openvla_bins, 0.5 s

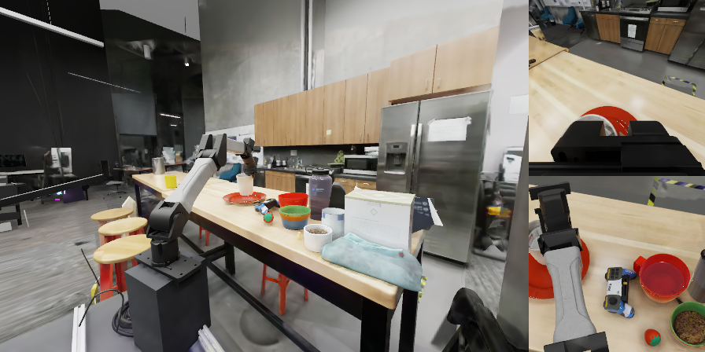R -70 9 1116, 17 41 89, 97 8 -22, 7. Camera 292, -3 -99 -13

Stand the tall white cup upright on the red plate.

128 136 129 125 128 128 0
